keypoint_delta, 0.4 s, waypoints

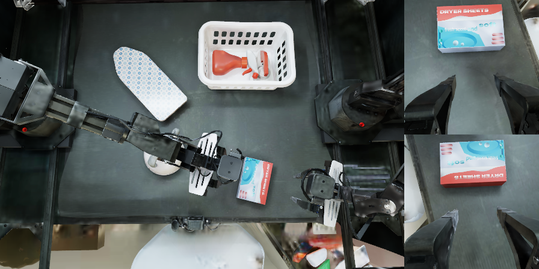R 249 715 4, -59 80 14, 24 0 97, 48. L 54 726 50, 57 81 -15, -24 -1 -97, 51. Camera 806, 0 98 20, 100 0 0

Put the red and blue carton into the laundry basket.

R479531502499500496501499505 L525524497501500504499500495
